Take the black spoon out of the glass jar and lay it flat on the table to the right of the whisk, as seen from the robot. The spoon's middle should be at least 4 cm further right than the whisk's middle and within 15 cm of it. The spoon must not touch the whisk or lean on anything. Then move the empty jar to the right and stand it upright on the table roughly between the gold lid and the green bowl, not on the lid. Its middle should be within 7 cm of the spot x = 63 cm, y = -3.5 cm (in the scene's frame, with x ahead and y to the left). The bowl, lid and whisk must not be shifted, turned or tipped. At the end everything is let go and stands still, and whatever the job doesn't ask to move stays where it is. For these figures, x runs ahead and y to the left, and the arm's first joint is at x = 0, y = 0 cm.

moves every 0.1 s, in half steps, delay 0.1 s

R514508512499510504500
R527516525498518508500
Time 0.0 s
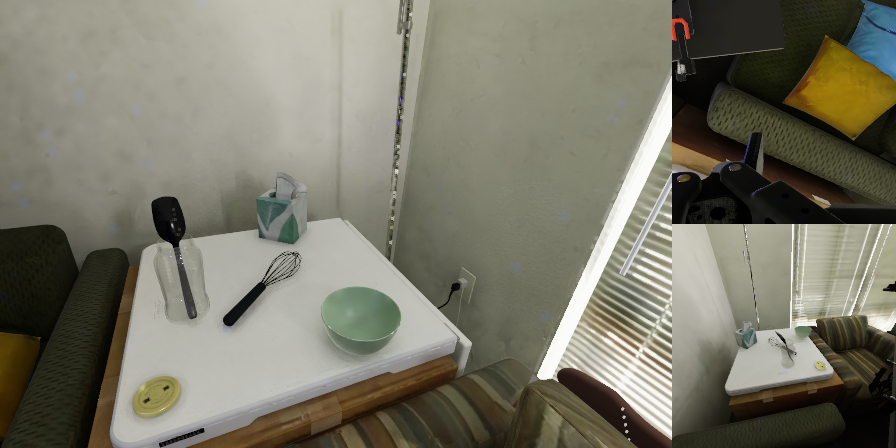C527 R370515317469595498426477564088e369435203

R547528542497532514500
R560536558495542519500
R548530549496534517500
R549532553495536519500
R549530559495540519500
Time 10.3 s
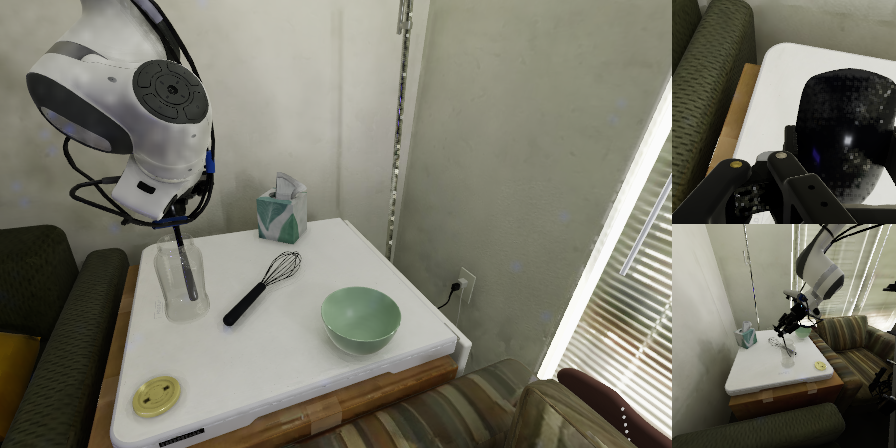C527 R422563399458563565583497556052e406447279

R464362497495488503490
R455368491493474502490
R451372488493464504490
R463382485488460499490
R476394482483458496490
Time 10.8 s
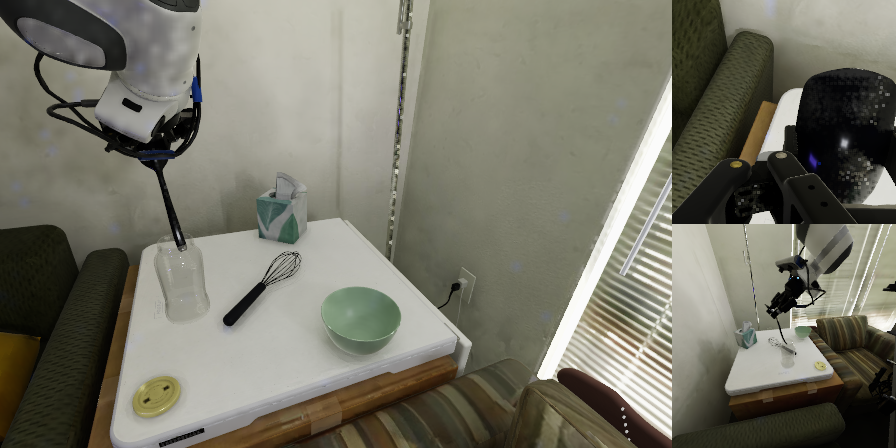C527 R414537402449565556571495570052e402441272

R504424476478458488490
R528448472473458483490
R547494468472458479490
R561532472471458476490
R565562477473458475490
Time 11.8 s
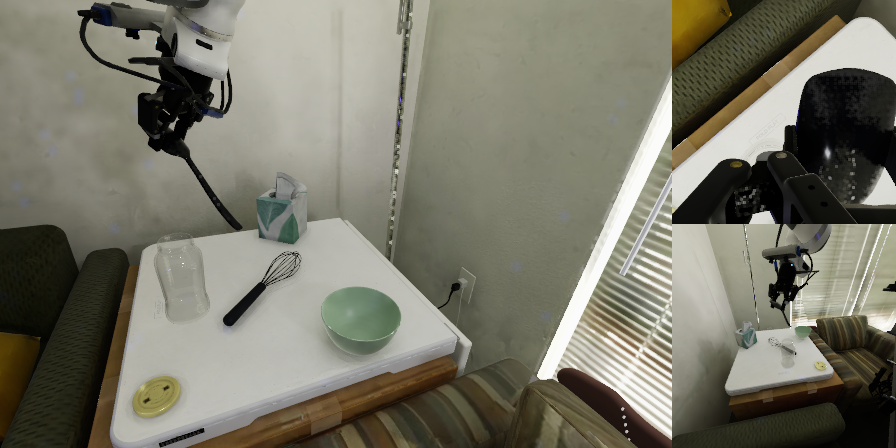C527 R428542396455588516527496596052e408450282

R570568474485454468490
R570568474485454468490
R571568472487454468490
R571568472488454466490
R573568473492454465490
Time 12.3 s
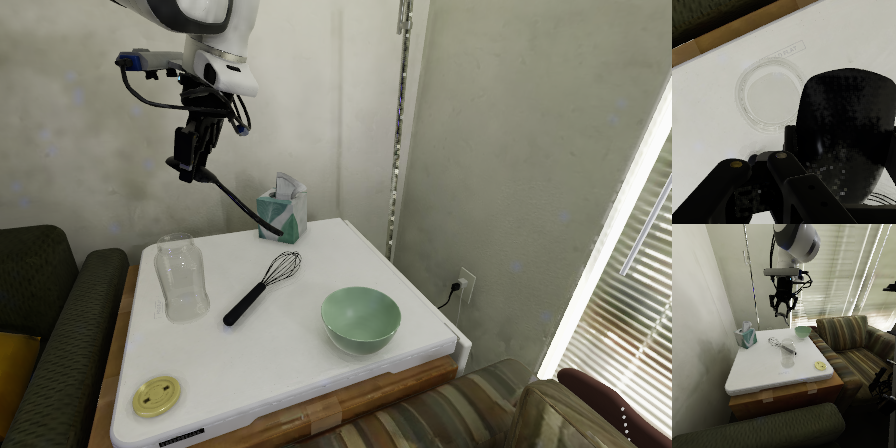C527 R438556394470595502498498600052e409457288

R574570477496454466490
R574572477498454467490
R575574473500454467490
R572576468502454467490
R570576466502452467490
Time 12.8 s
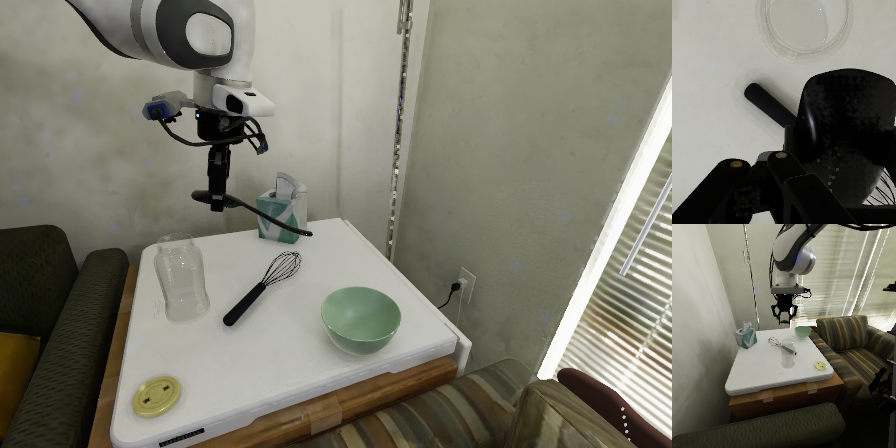C527 R449569393489599499470497595052e409461292

R569576463504452468490
R567576463505452470490
R565576460505452470490
R563576460507452473490
R563578460508450475490
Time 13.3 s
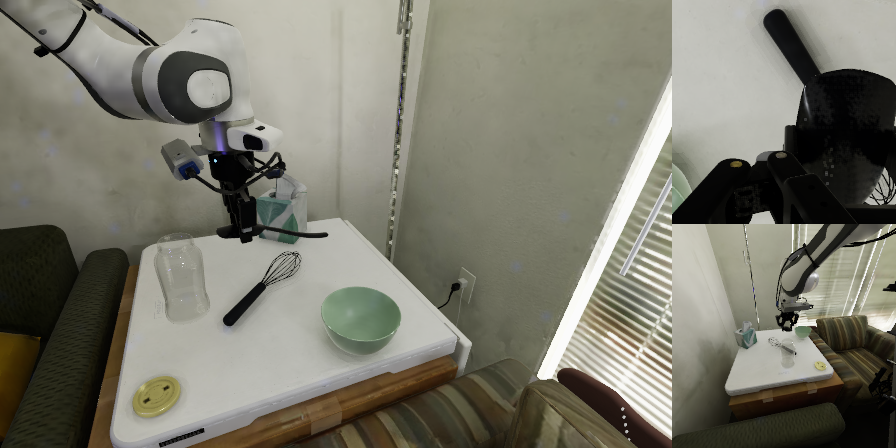C527 R460585392505600506442498582052e411464293

R563578462508450477490
R565580462509450482490
R560578465508450483490
R544558472505462489490
R537550476504466491490
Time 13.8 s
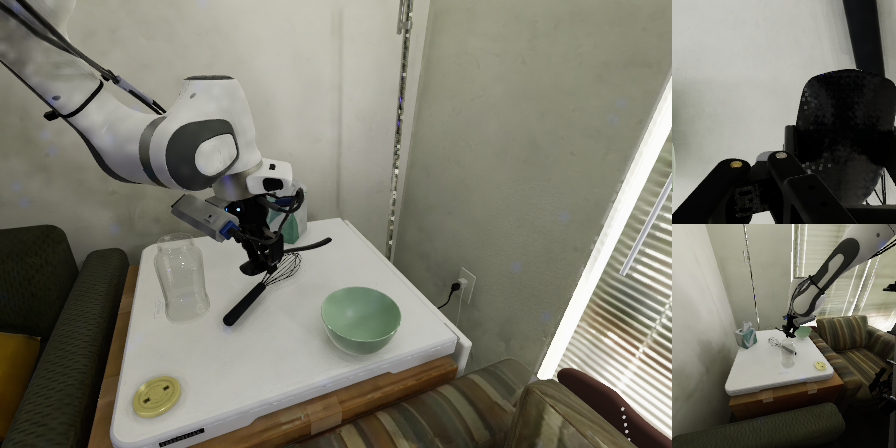C527 R470600388514598516421501562052e416469294

R531542481504468493490
R527540482503470495490
R525536481503474497490
R523532483501476496490
R520526484499480498490
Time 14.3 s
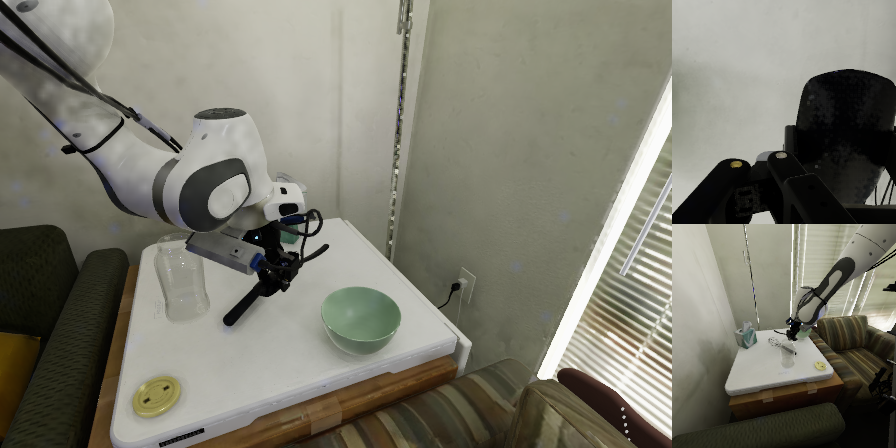C527 R475607387513597522412501548052e422473294

R517522488499482498490
R516518492499484498490
R518518494499486498490
R520518495499486498490
R520518495499488498490
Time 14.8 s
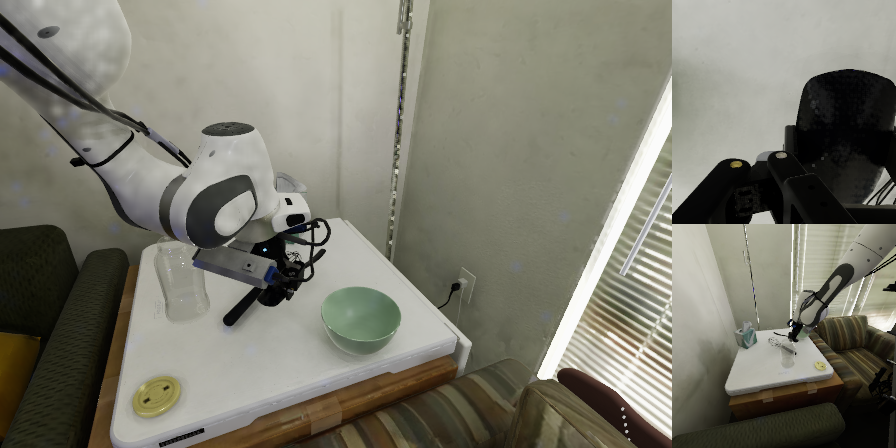C527 R476611385512597523409501541052e426476293

R517514496498490500490
R513510497498492500490
R511504497
R509502496
R509502496
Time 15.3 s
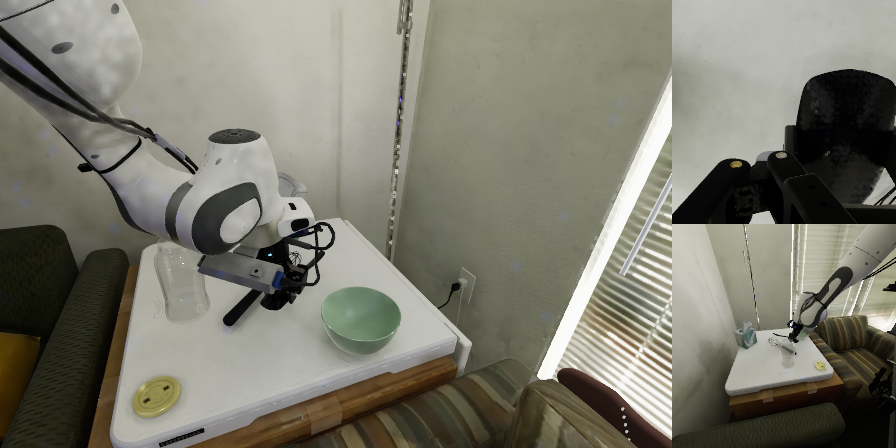C527 R477612386511596524408501538052e428478293

R510502494
R510502494
R508502494
R503502497
hold
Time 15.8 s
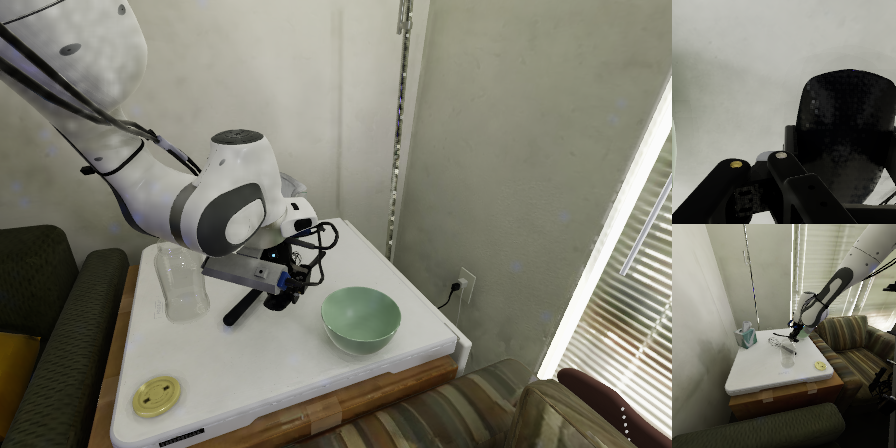C527 R479612385512596524407502537052e429478292

R496500499
R496500499
hold
hold
hold
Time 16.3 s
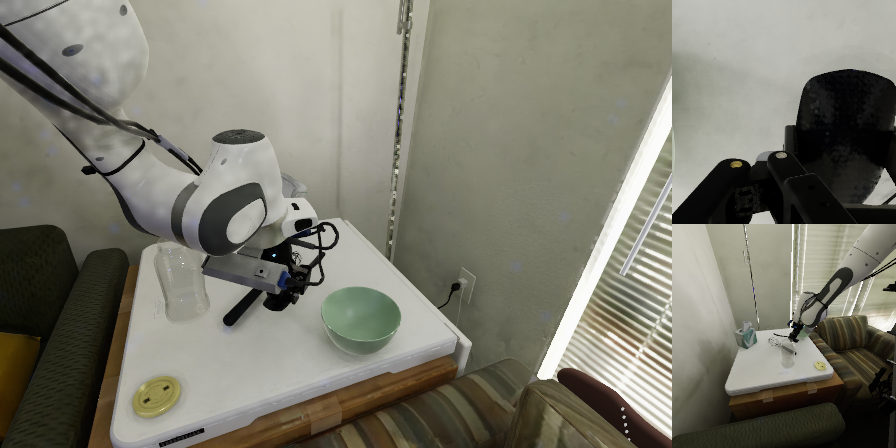C527 R478612385511597523407502537052e429478292

hold
R503510503500498498490
R507520506499496498490
R508530508499494498490
R510536509499492498490
R508528508499494498490
R509524506
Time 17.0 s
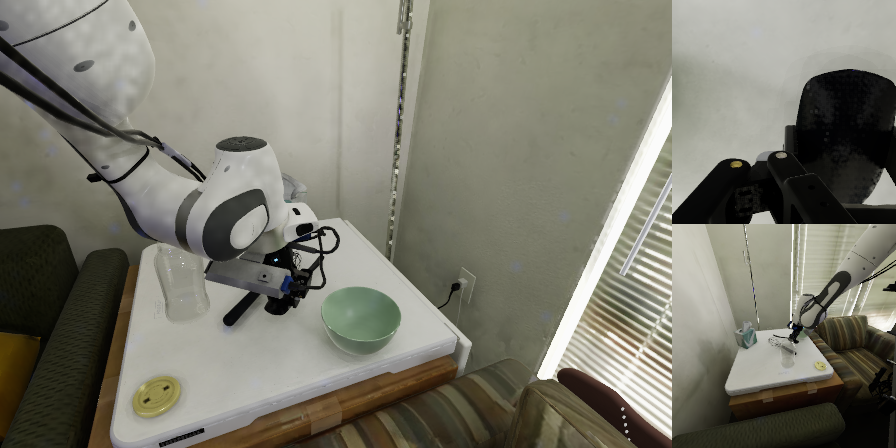C527 R479616385511597522406503534052e429481293

R507520506499496498490
R507518506
R505518503499494498490
R505518503
R503518503
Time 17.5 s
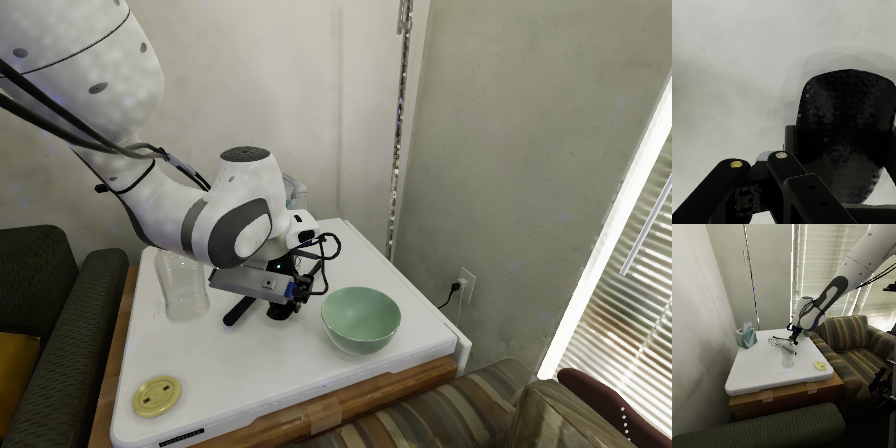C527 R479620386511597522405503532052e430484294

R503516503
R503514503
R503510503
R503508503
R503506503500498498516
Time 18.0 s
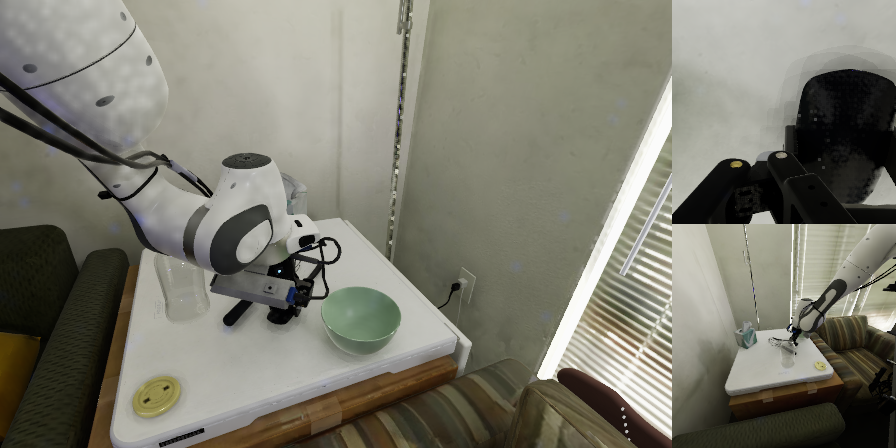C527 R479622386510597522405503532052e431486294

R503504503500498498516
R503504503500498498516
R503504503500500498510
R501504502
hold
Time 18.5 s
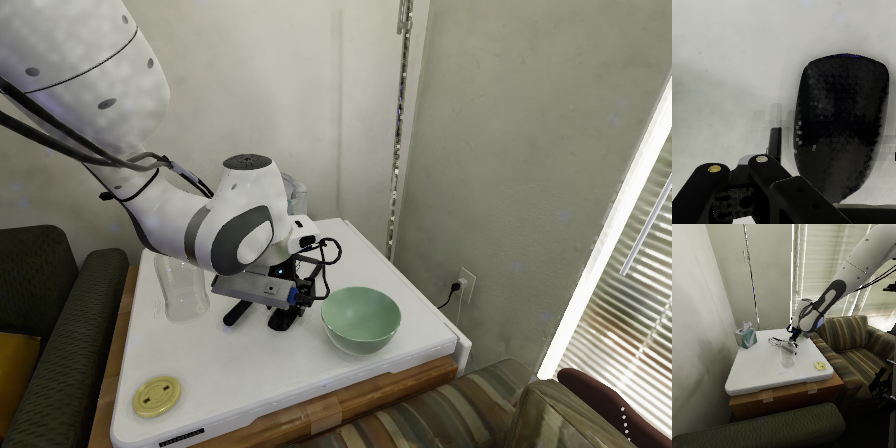C527 R479622386510597522405503531068e431487295

hold
hold
hold
hold
hold
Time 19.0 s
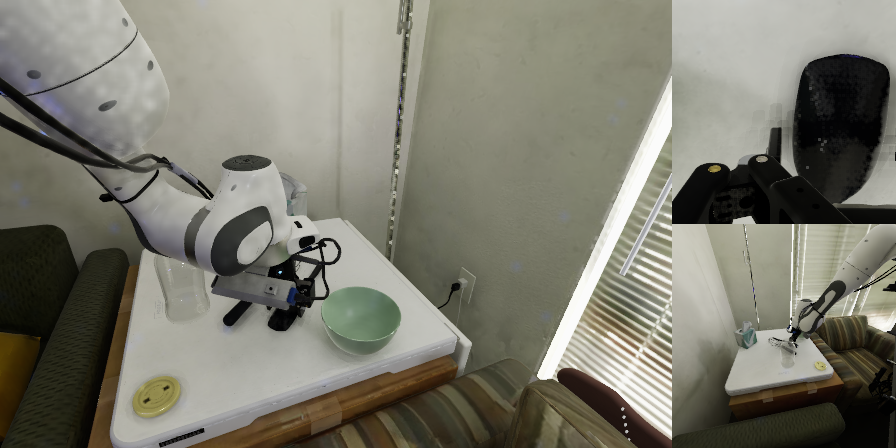C527 R479622386511597521405504531068e430487295

hold
hold
hold
hold
hold
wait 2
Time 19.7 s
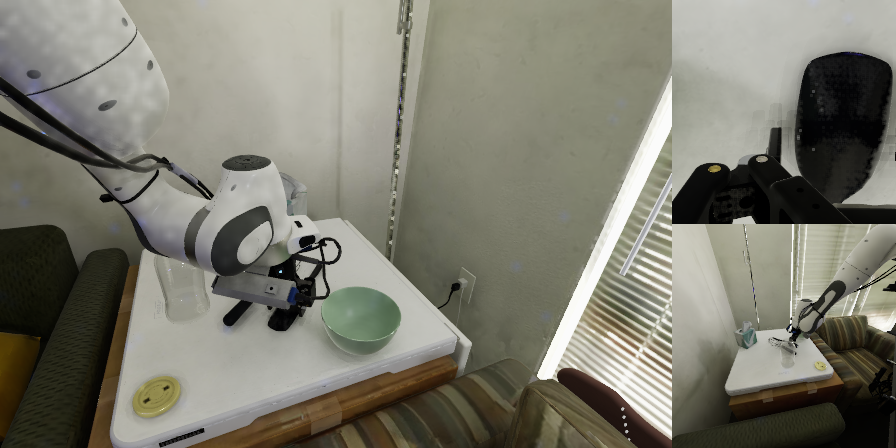C527 R480622386511597522405504531068e430487295

hold
R499474496
R497450495
R496408493498500501500
R491374487
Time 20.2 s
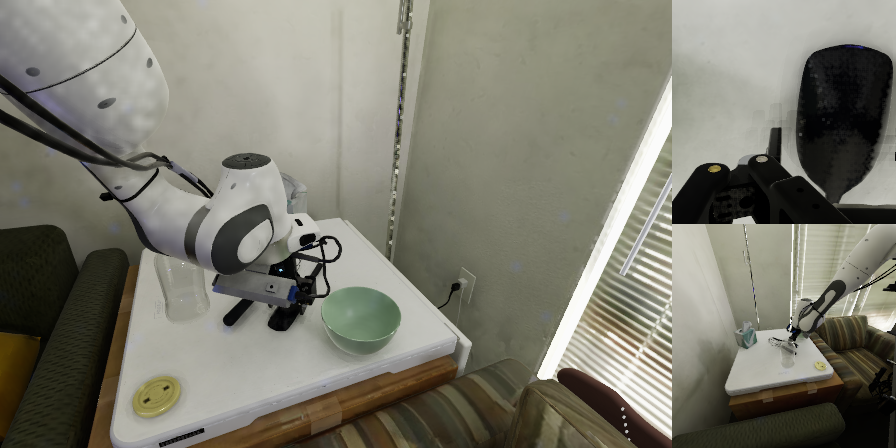C527 R481619388512596523405504532068e429484294

R479350478490500506506
R464338469485500511506
R450336467481500512517
R438340466480498514512
R419352468480498514512
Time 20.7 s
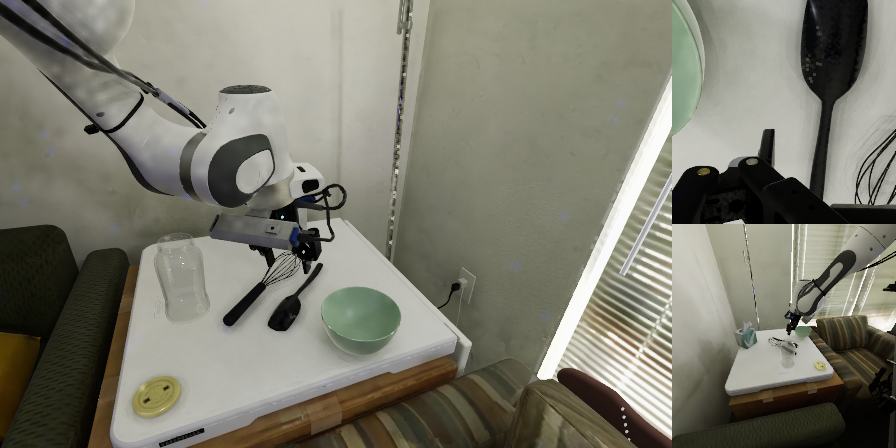C527 R480592390511597519405505532085e425470290

R405364468483498512500
R393396467483498512500
R387422466485500511500
R389442465485500511500
R389464465485500509500
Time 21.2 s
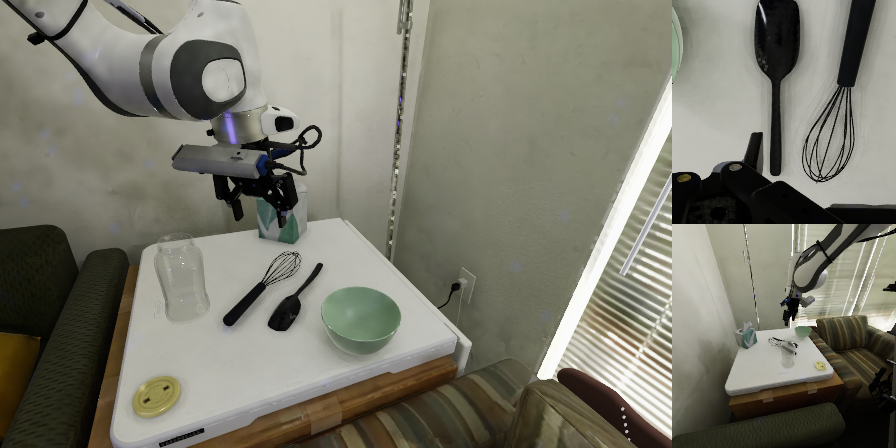C527 R463573390507599512405503531088e416457285

R389474465485500509500
R391482465485498509500
R389490465485498509500
R395494466485498509500
R405496466486500507500
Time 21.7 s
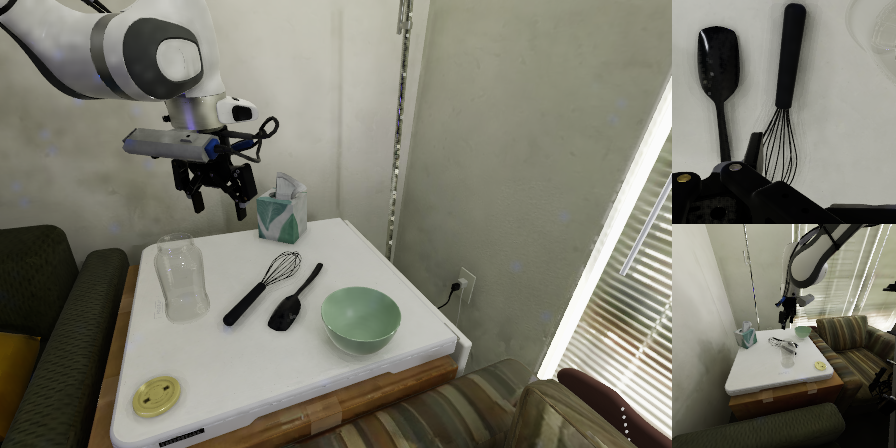C527 R446573390504600507405501531088e410454285

R422494466488500505500
R436492468490500506500
R448490467490500506500
R455488466491500504500
R461488468491498504500
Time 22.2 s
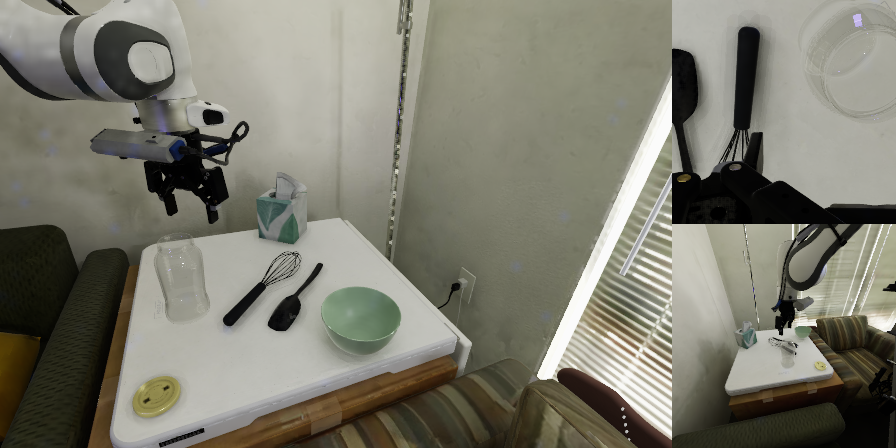C527 R436574390502600505405501531088e407453285

R463488468491498504500
R464486469491498504500
R466486469491498504500
R466486471491500504500
R470486470493500504500
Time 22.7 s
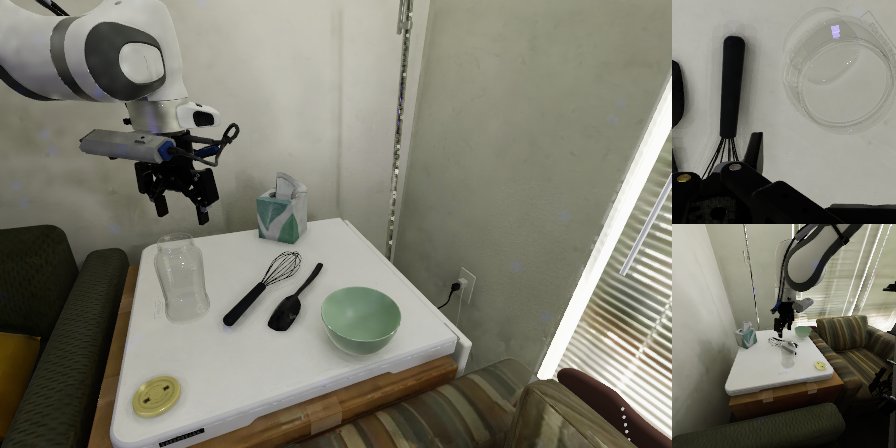C527 R431575389501600503405500531088e406453286

R474484471493498502500
R480484470493498502500
R484484471493498502500
R485484470493498502500
R487484470493500502500
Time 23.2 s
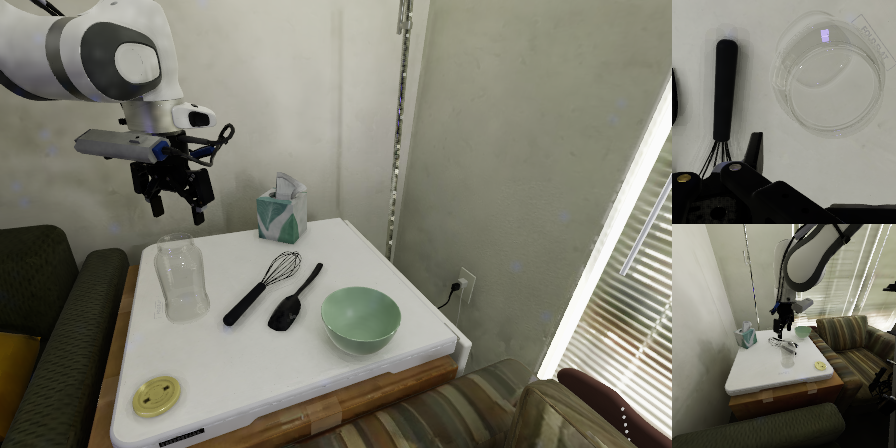C527 R430575389501600502405500531088e405452285

R488484474
R492488482
R497492489
R499500496
hold
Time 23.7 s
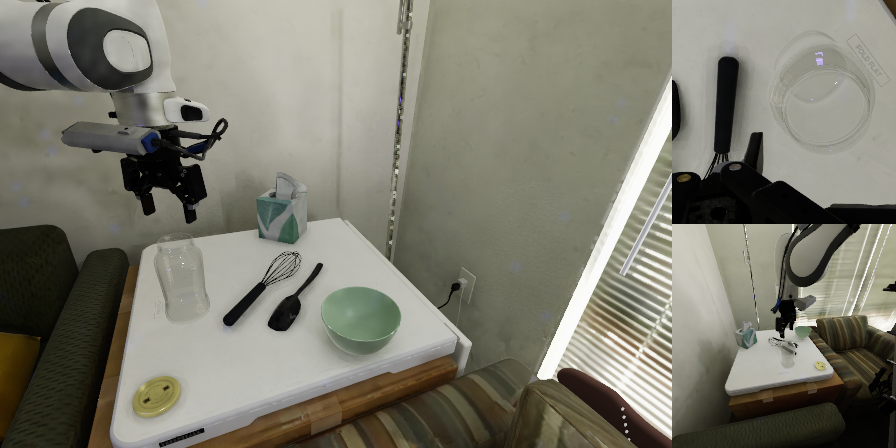C527 R428573385501600500405501531088e405450283

R501506502
R501504504
R501502506
R500502508
R501502506
R501502506
R502502507
R502502507
R502518507
R502534507
R502548509
R503552511
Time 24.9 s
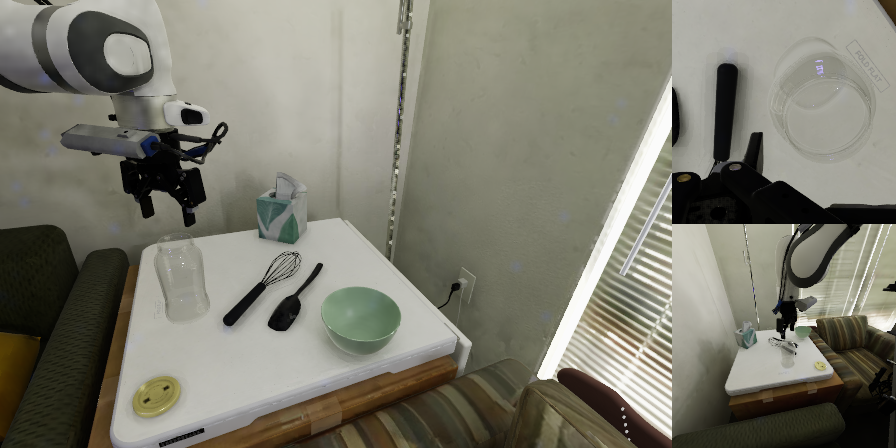C527 R428576384499600498405500531088e405451284

R505550512
R507542512
R509532513
R509526513
R511524513
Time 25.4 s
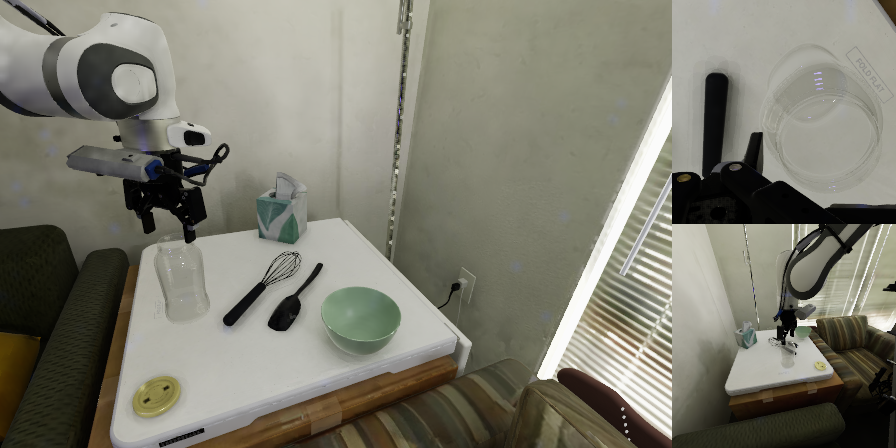C527 R427583384498600498405499531088e407454287

R511524513
R513526514
R513520514503498495500
R513514514503498495500
R514510512503498495500
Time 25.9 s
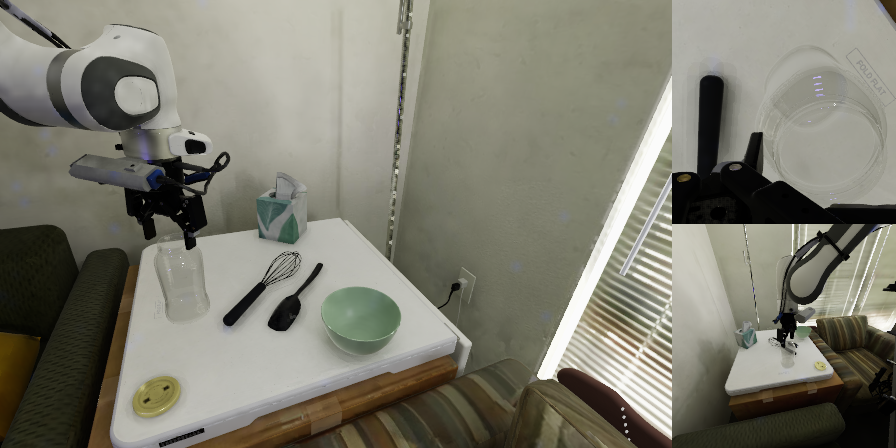C527 R427586384498600499405498531088e407455288

R514506512503498495500
R514506512503498495500
R514506512503498495500
R512506509
R509506506
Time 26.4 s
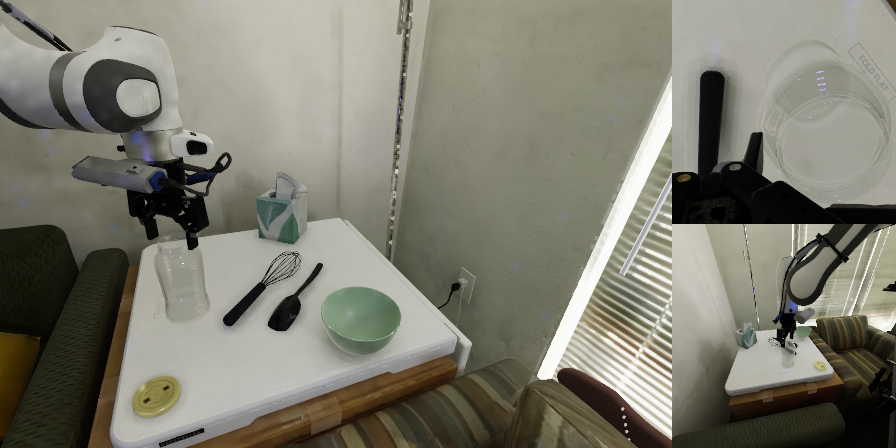C527 R428586385499600500405499531088e407456288

R503504503
R500500502
hold
hold
hold
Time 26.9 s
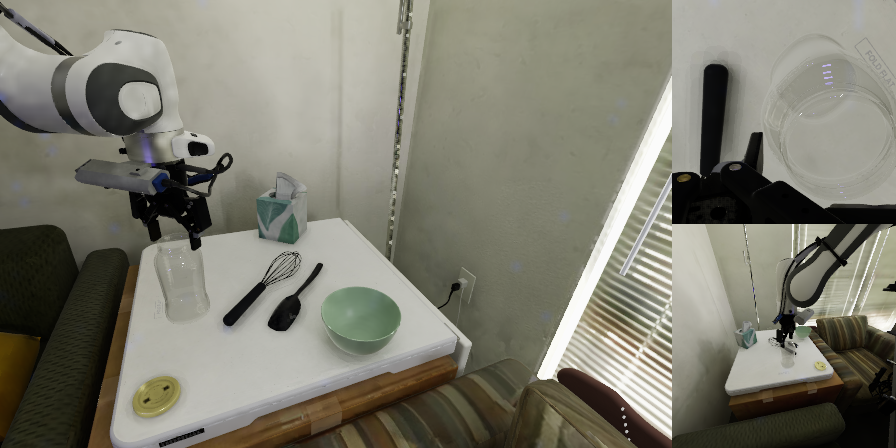C527 R428586386500600500405500530088e407456289

hold
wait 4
R500498498500500500460
R500498498500500500460
R500498498500500500460
R500498498500500500460
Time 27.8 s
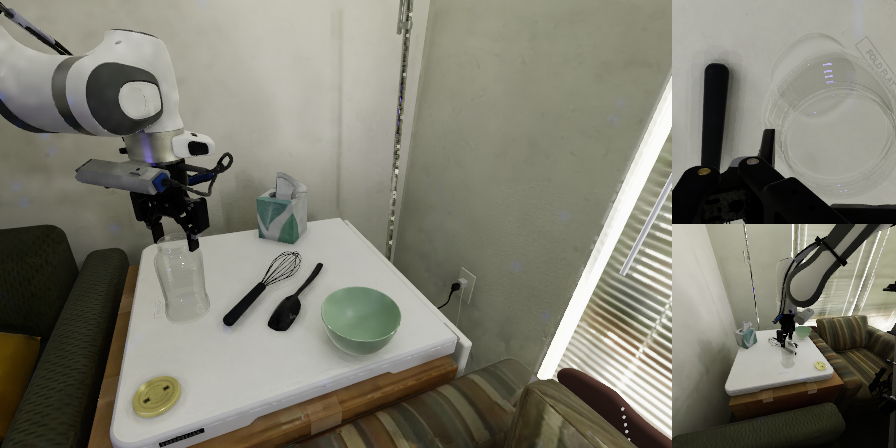C527 R429586386500600500405500530066e407456289

R499500498500500500460
R499500498500500500460
R499500498500500500460
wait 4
R502466492
R503430486
R514420460
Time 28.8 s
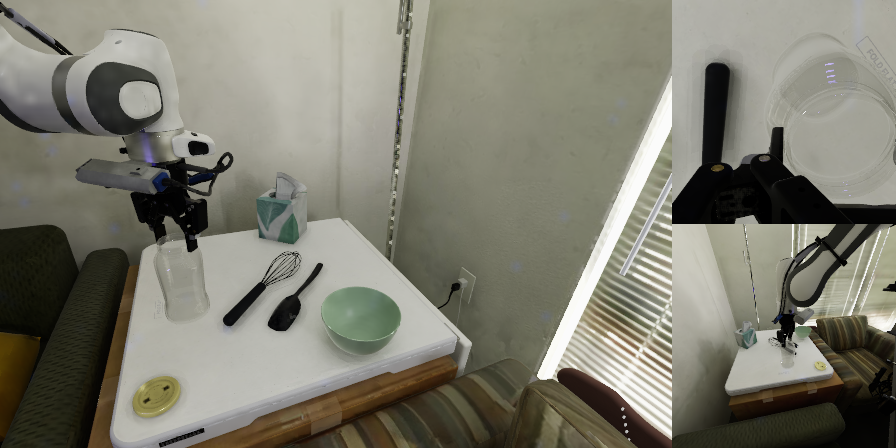C527 R429585386500600501405500530066e407455287

R524416434
R525430424
R530450411
R534466405497498505490
R533476409499498506490
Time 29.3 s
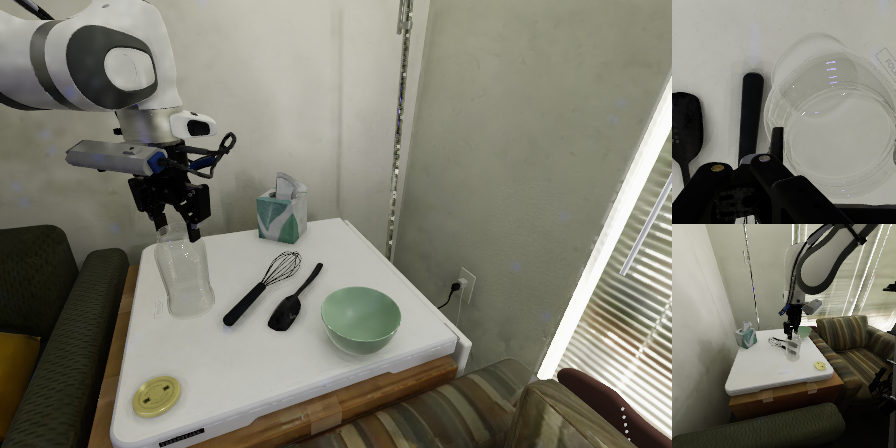C527 R436577374502600499405502532066e406448279

R543480416501496506490
R554480425503496505490
R562478431503496503490
R544478453505498503490
R551478467505498503490
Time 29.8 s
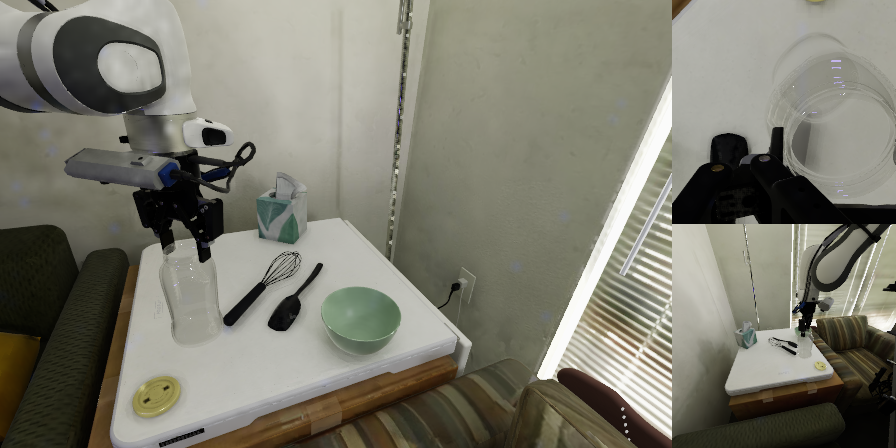C527 R447577361501600497405502532066e408444273

R559478477505496503490
R575480479505496503490
R561480486505496503490
R569484496505496503490
R574488508507496504490
